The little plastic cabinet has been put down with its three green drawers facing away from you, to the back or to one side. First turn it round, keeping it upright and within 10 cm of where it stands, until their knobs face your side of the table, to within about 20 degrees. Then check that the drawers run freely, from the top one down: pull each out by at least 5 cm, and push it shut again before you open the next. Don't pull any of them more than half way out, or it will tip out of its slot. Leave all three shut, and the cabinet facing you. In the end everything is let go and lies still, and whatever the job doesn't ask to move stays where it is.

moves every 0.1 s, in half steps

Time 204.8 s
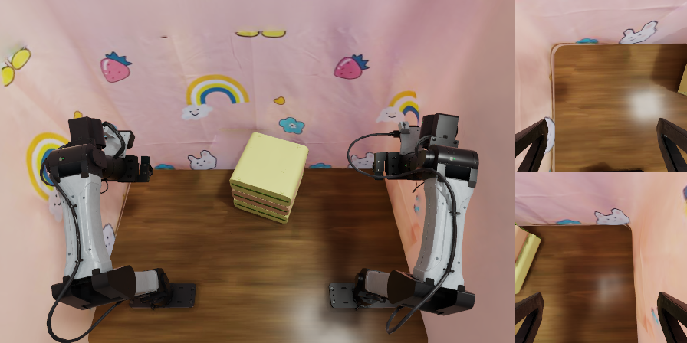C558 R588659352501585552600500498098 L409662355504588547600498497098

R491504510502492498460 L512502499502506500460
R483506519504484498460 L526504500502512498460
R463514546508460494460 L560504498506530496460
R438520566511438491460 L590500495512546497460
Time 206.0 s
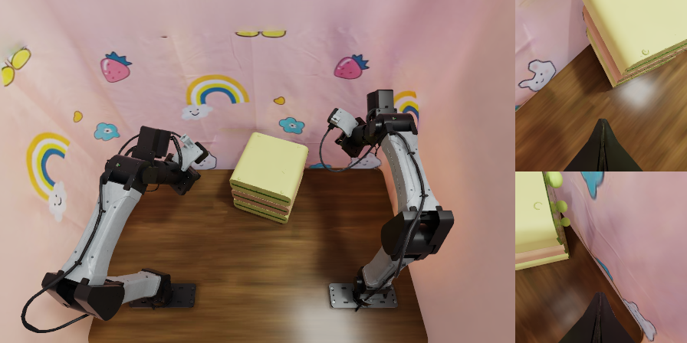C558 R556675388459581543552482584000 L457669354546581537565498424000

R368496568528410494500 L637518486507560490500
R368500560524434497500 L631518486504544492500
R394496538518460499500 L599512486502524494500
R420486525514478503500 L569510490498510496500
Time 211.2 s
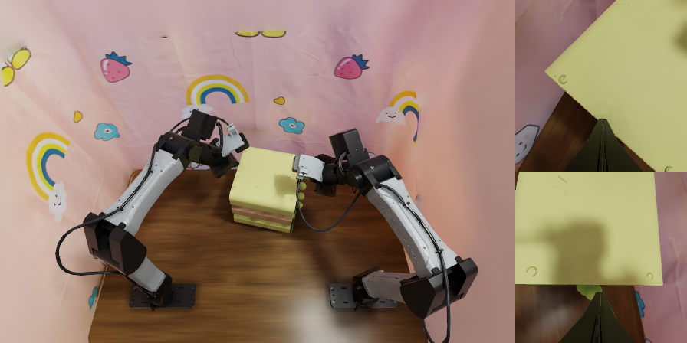C558 R529674357448578535519471594000 L481675366557578527544499410000

R491498658 L514486341
R491496650 L509508354496494500500
R493494644506498502500 L504510368496490502500
R498492606506498502500 L498506404498488502500
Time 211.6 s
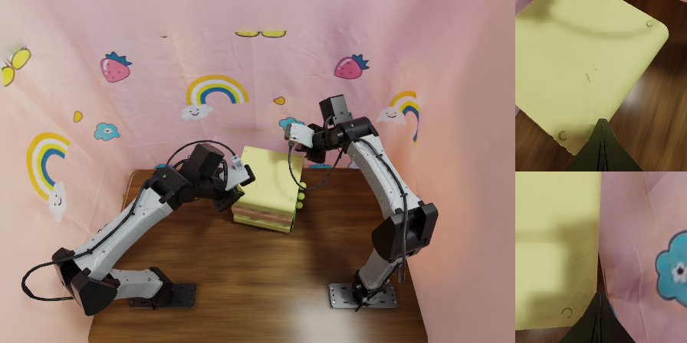C558 R526676383447578533518472594000 L486674340559577524540499408000

R502494574 L492506435498488502500
R506490534 L486510473498486502500
R511488517 L487512489498490504500
R514490507 L486510497498492502500
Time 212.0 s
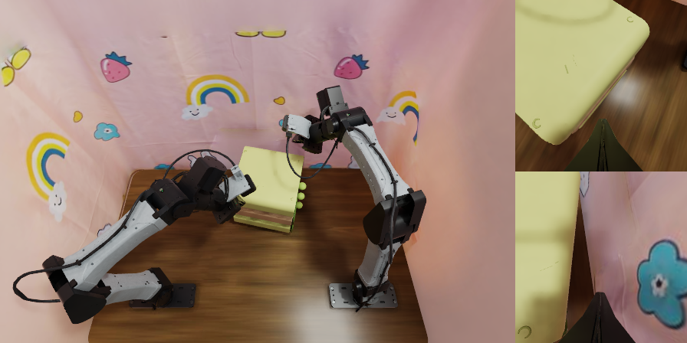C558 R525675389446577533516471594000 L486674335558577526543498410000

R514494507 L488508495
R514494507 L490508495
R514496507 L490506495
R512498505 L492502498
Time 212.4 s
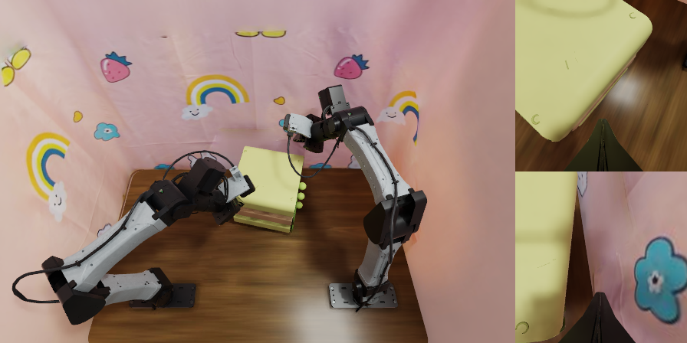C558 R526675389446577534517470594000 L485675334557577527544498410000

R508498502 L494502498
hold
hold
hold
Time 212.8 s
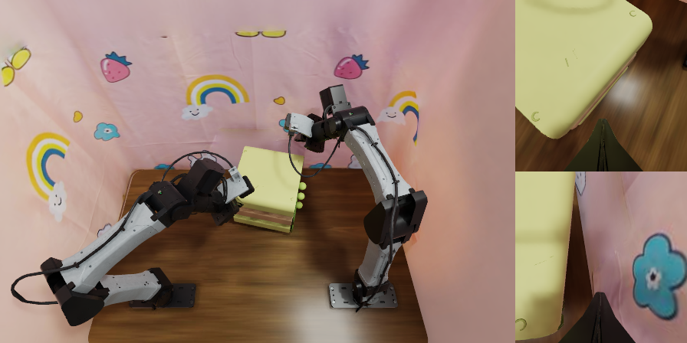C558 R527675389447577534518470594000 L485675334557577527544498410000

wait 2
R500512500 L498514502
R498526500 L496528504
R498560496 L492556508
R499586488 L485576513
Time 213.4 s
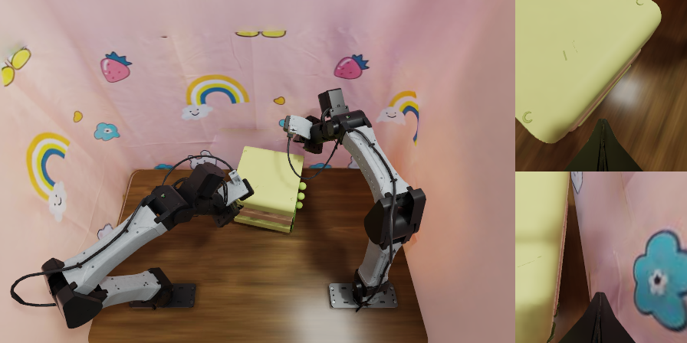C558 R526681392446576536518469593000 L484681335557577528546498411000

R498570468 L487566523
R495542454 L494542530
R501506452 L498516528500508500500
R507490456 L495512522498510502500
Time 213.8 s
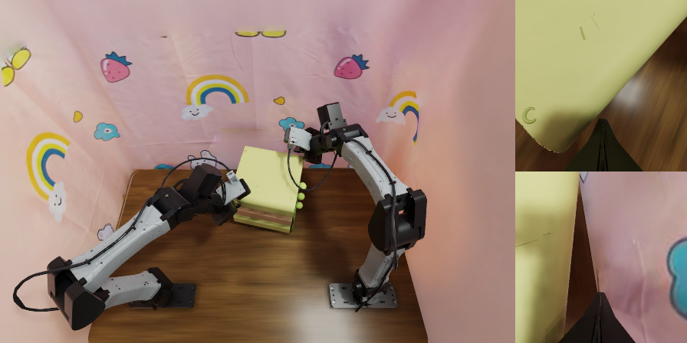C558 R527688388447577536518469593000 L482688339557577529547498412000

R511496451 L489508523500508502500
R515506449 L482506533500506502500
R524512431494500500500 L473504554
R531514414494500500500 L468500574
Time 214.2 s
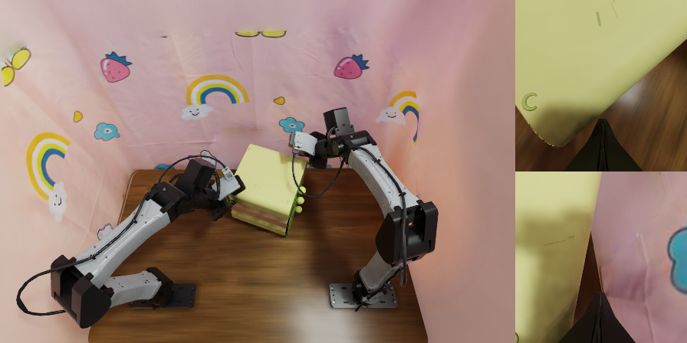C558 R531686382447576538520467592000 L477690344556579526548496412000

R528514397492498500500 L477492591506506500500
R519516391492496500500 L488480599508510496500
R505518388492494500500 L502476602510512495500
R495520385492494500500 L514474603508512494500
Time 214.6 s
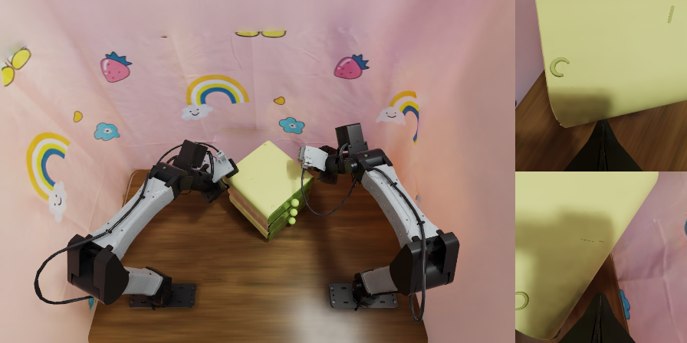C558 R536685368448576540521466592000 L472692359553581527550496413000

R479520385492494502500 L528472600508514492500
R465522384492494502500 L538472598508512492500
R460520403490496501500 L543474577509512490500
R462520426490498501500 L545476559507512490500
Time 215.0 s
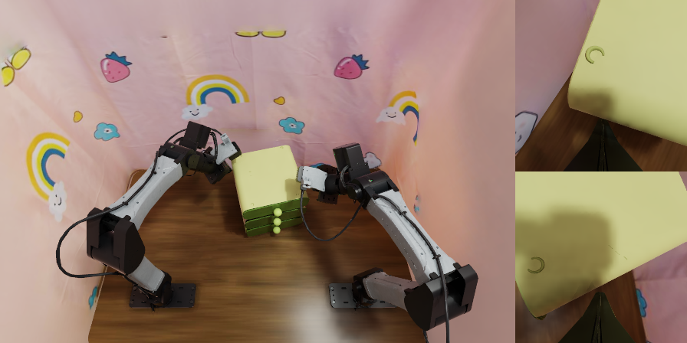C558 R533685353448576539518465592000 L473692374552581528550498413000

R489520449492508508500 L528474534505512490500
R510516461493516512500 L515472519505512490500
R539510446498538526500 L486468505505512490500
R562506432504558536500 L462464502505512490500
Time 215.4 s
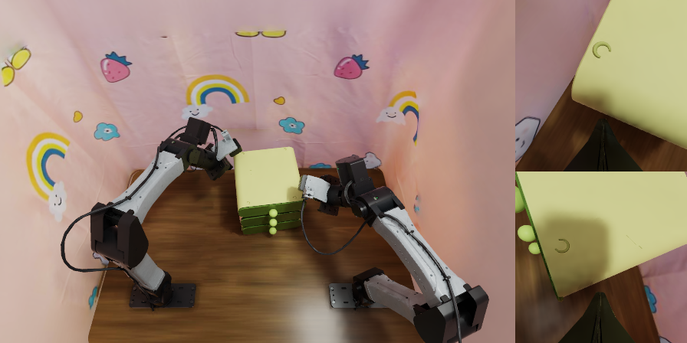C558 R535686345446571545529466589000 L472692376553581526549497413000

R548512407503572542500 L442460503506510492500
R524518401503580546500 L438450502511510491500
R493528423497578542500 L458448501513512491500
R486528459496584538500 L474452500513512491500
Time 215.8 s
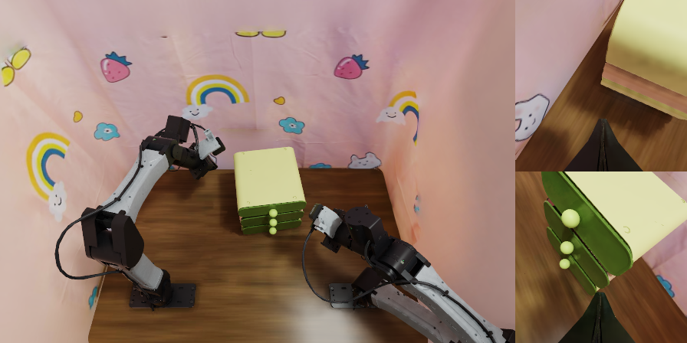C558 R533685325442556560554471579000 L461690375553581525549495413000

R469526490498602540500 L496458502513514491500
R452516501505616546500 L504460504512512493500
R439506510515624553500 L510462505510510493500
R427480510526626566500 L510462505510508493500
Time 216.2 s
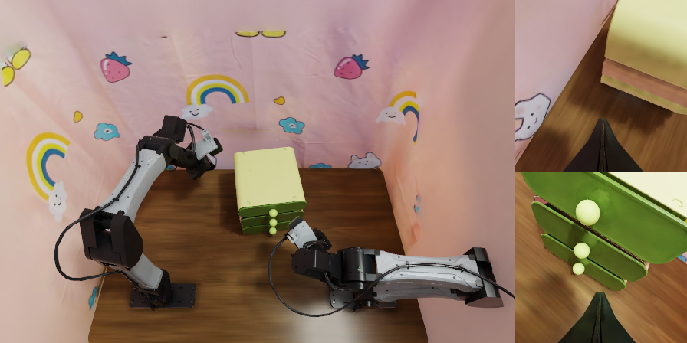C558 R521695320467557575581477553000 L460690375554581525547495412000

R431452510534604570500 L510462507510506493500
R436448504534582572500 L508462506510506493500
R452452503530554566500 L506468504508506494500
R476458505525532556500 L504482502504504496500
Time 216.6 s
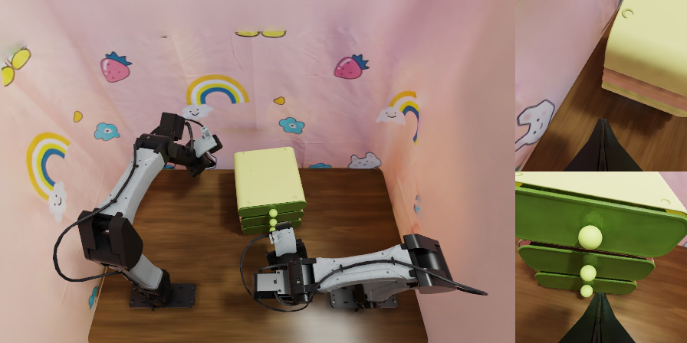C558 R513693320489545589598490517000 L461686376556578526545498411000

R494462506518516537500 L502492500
R494470502515508523500
R494474500513502513500
R494478500513500509500
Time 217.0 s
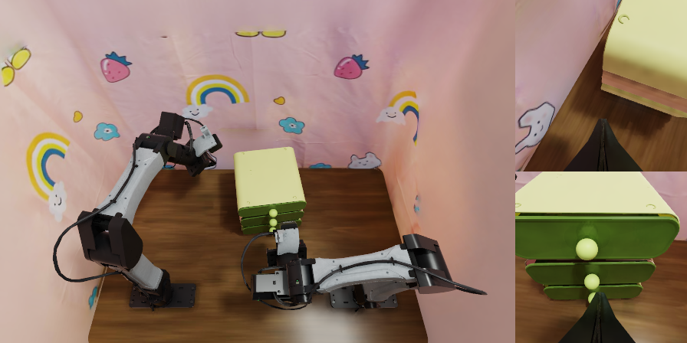C558 R512691321489541591599500512000 L461685376557578526544498410000

R496482500512500505500
R500488502508500502500
R498492500
hold
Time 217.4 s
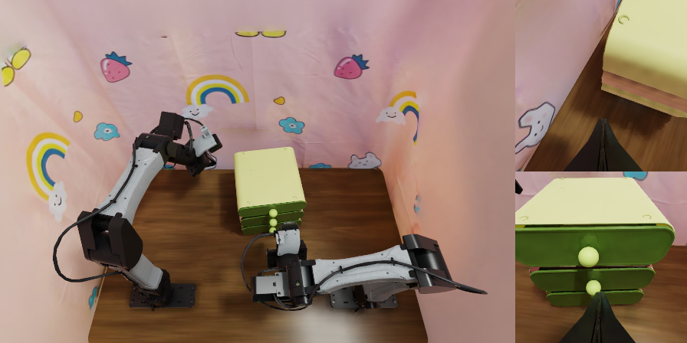C558 R512688321489537592599501512000 L461685376557578526544498410000

hold
hold
hold
R500502500498500498540 L500502502500500500540
R500502500498500498540 L500502502500500500540
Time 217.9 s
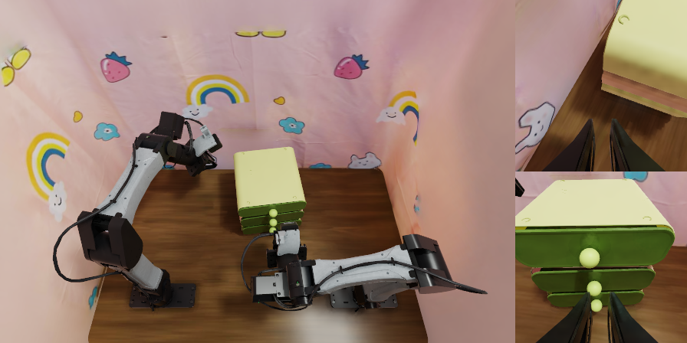C558 R512688321488536592599502512028 L461685376557578526544498410028

R500502500498500498529 L500502502500500500540
R500504500498500498507 L500502502500500500540
R500504500 L500502500500500500540
R500504500 L500502500500500500531
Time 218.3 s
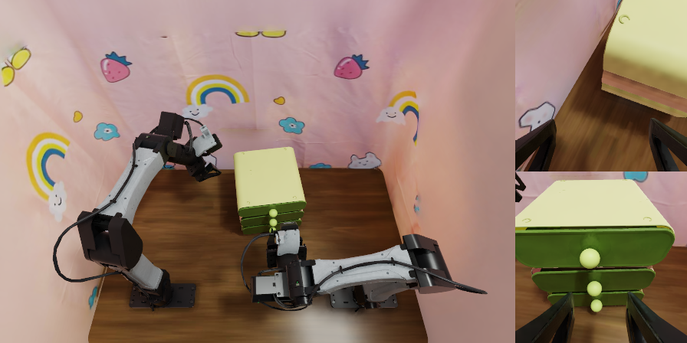C558 R512688321488536592599502512046 L461685376557578526544498410089

L500502500500500500515
L500502500500500500505
hold
hold
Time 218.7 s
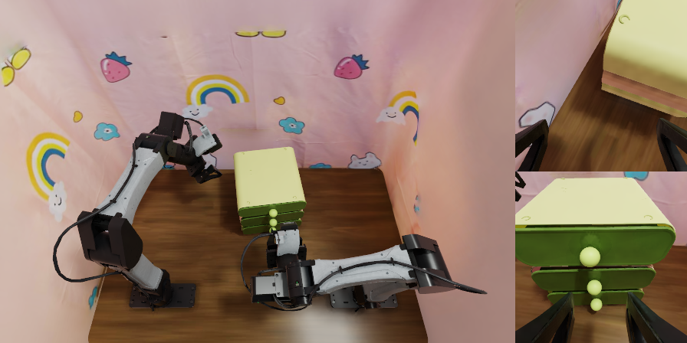C558 R512688321488537592599501512046 L461685376557578526544498410098

hold
R495502512
R491504521500498500500
R488506535
R495512550503494490500
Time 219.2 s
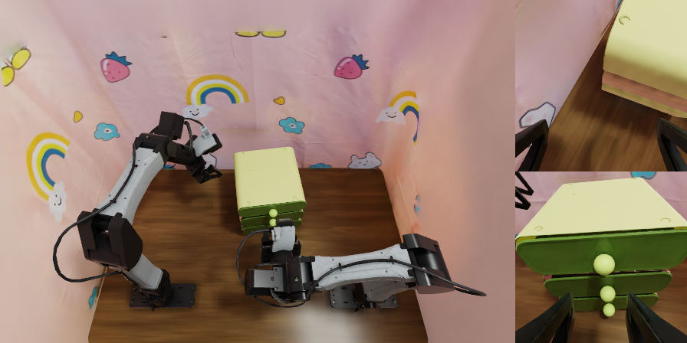C558 R507688324485536592599509512046 L461685376557578526544498410098

R507516555501492484500
R513516555501490476500
R513516547499490476500
R514518539499490476500
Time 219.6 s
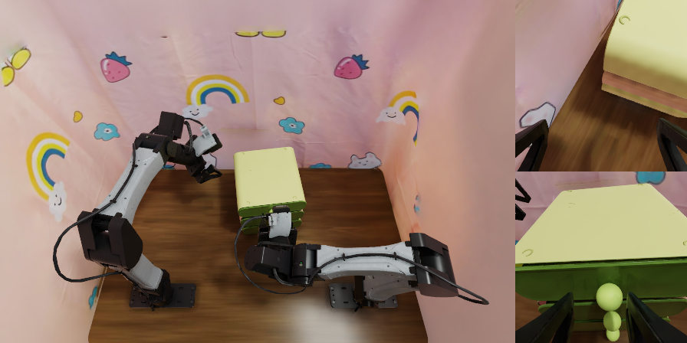C558 R505688333484536592599508514046 L461685376557578527544498410098

R515518523499492480500
R515516511499494486500
R516514503499496490500
R516512503
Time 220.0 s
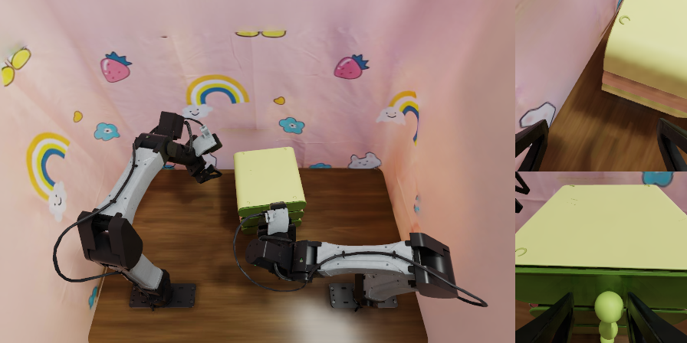C558 R505689335484537591599502517046 L461685376557578527544498410098

R518510503
R518510503
R512506503
R506504500
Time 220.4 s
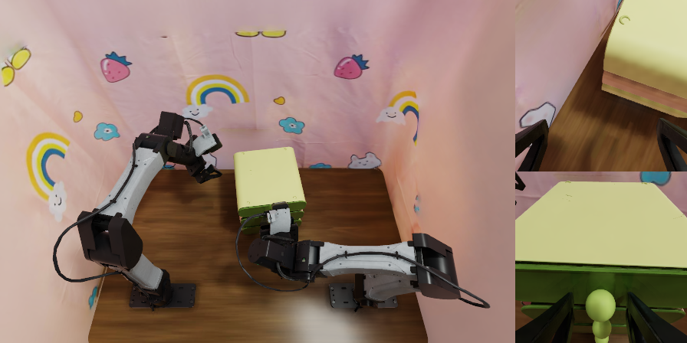C558 R507690335484537591599500517046 L461685376557577527544498410098

R504502500
hold
hold
hold
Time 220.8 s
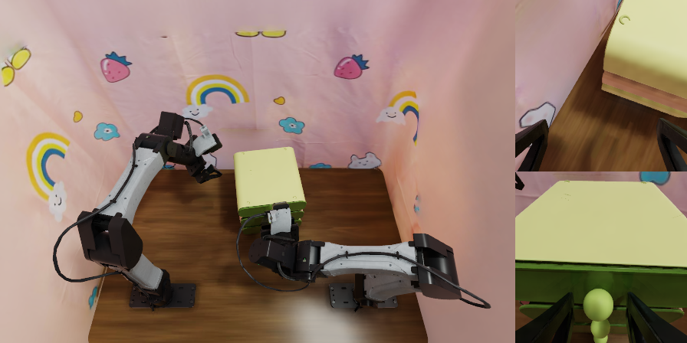C558 R507690335484537591599500517046 L461685376557578526544498410098

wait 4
R498502498500500502493
R496504496500500502493
R498504496500500500486
R498502498500500500486
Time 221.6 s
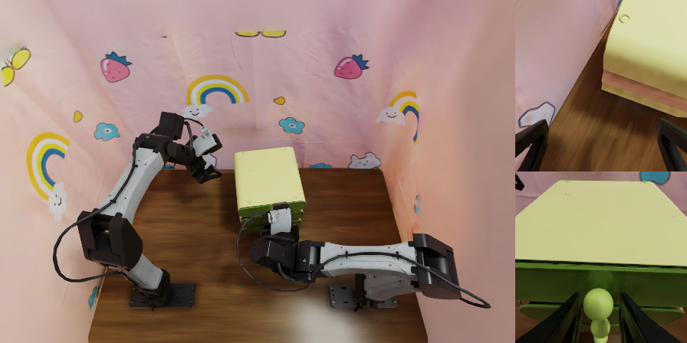C558 R507690335484537591599500517031 L461685376557578526544498410098

R495500490500500500486
R493498482500500500486
R494496468500502500486
R493494453502502502493
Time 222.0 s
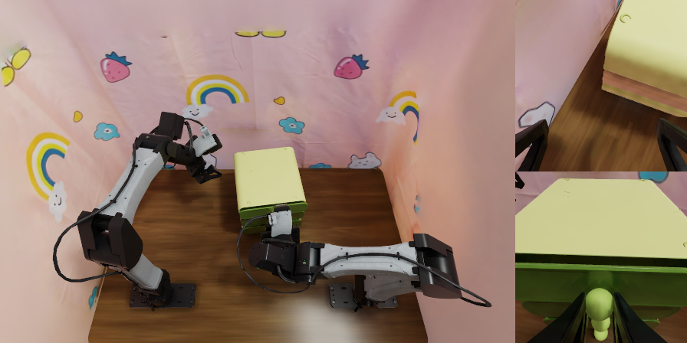C558 R508690332484538591599500517024 L461685376557578526544498410098

R493494447502502504493
R493496447504502504493
R493496447504502506490
R493498447504502506490
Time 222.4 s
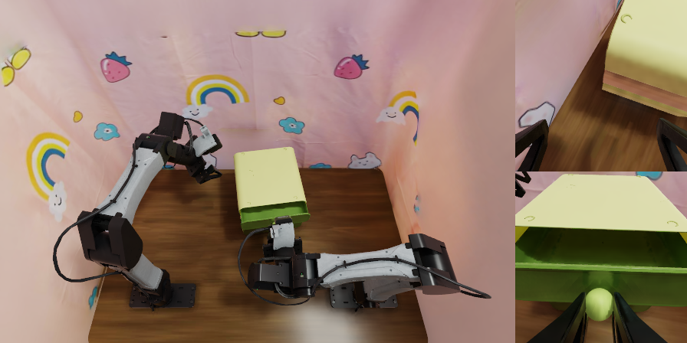C558 R509690324485538591599499517024 L461685376557578526544498410098

R493498455502502506490
R492498463502502508490
R489498475502502508490
R489496485502500506490
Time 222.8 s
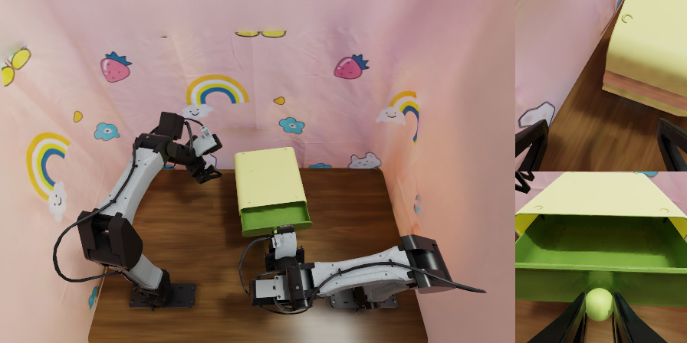C558 R510690319485538591599500516024 L461685376557578526544498410098

R487494491
R488494493
R488494493
R488494493
R488494493
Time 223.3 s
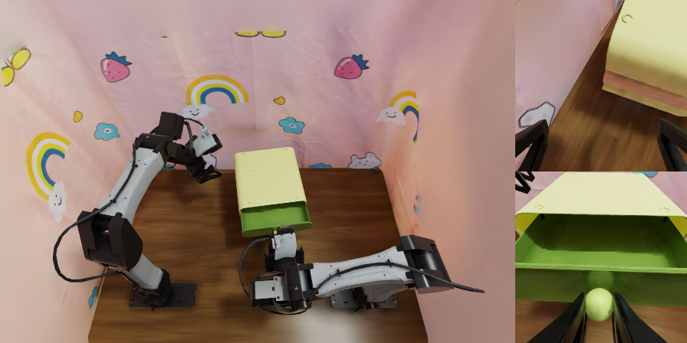C558 R509690319485537592599500516024 L461685376557578526544498410098

R490494495
R492494496
R496494498
R496494500
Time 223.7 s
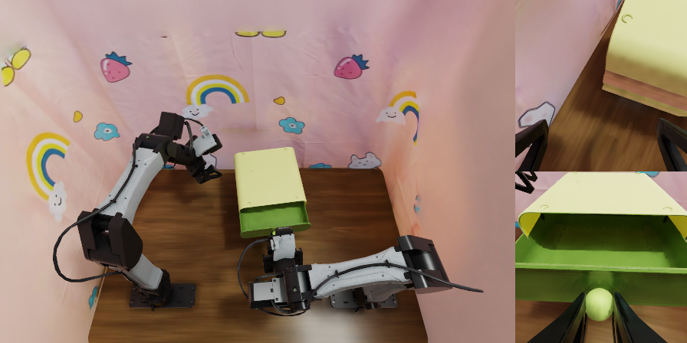C558 R509690318485537591599500516024 L461685376557578526544498410098

R498496500
R498496500
R500496500
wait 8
R500498502500500500523
R500498502500502500523
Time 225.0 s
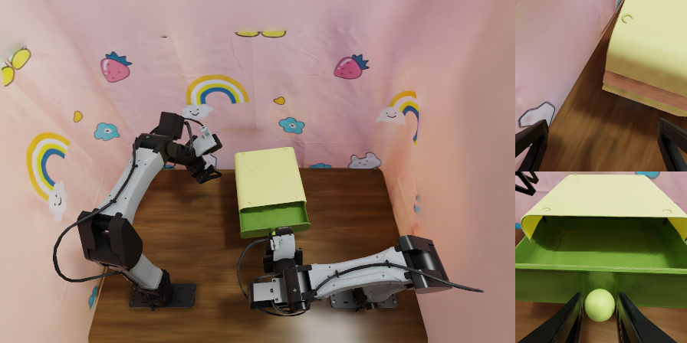C558 R508689318484536592599501516038 L461685376557578526544498410098

R500500500500502500515
R502508500
R502512500
R502510500
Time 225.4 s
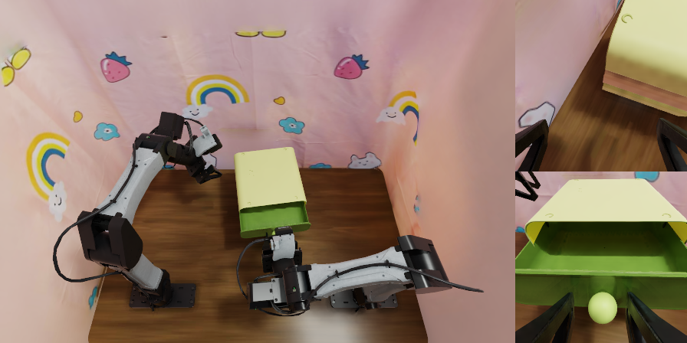C558 R508689318484536592599502516046 L461685376557578526544498410098

R501510516
R500510532
R501510554498498494500
R512512573497498486500
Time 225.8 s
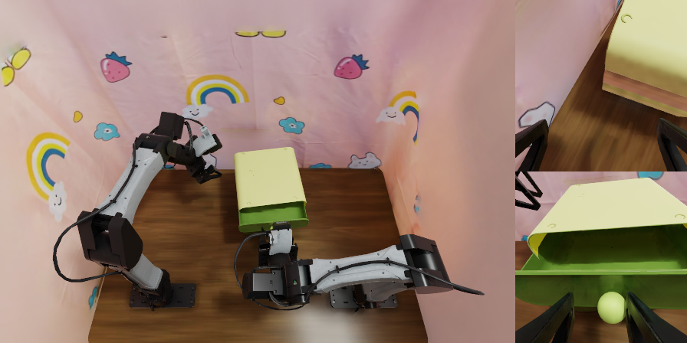C558 R505688323483534592598511514046 L461685376557578526544498410098

R514512573497496478500
R512516565498492474500
R511518549498490474500
R514518537495492478500
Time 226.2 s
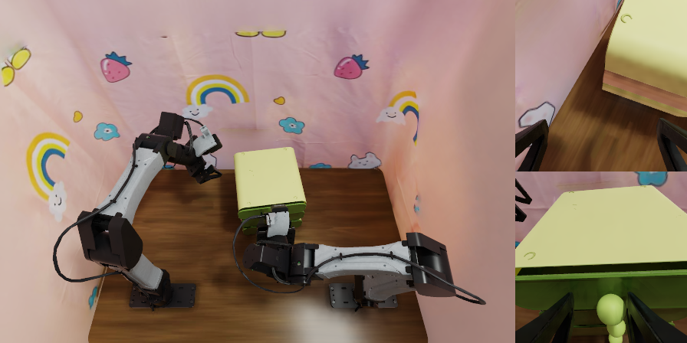C558 R504688334485535593599507514046 L461685376557578526544498410098

R513516521495492482500
R511514511497494488500
R515516491496496492500
R515518477496498494500
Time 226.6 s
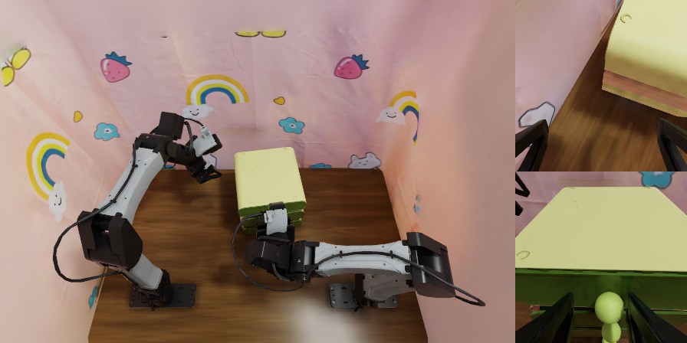C558 R505689335485536592599500516046 L461685376557578526544498410098

R518544467
R514562461
R520592475500500502500
R519610489
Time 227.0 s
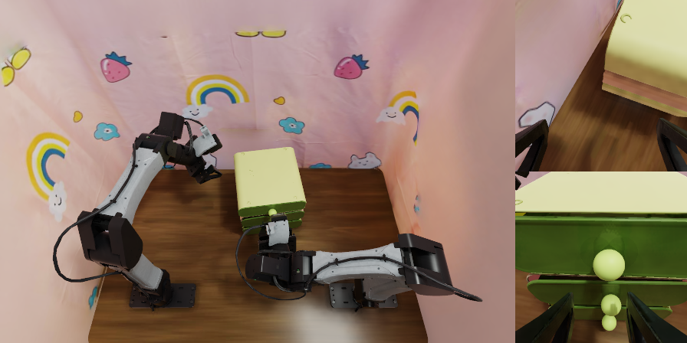C558 R506698330483536592598503517046 L461685376557578526544498410098

R519588513
R516560527498500492500
R512530535498498492500
R514524535497498486500
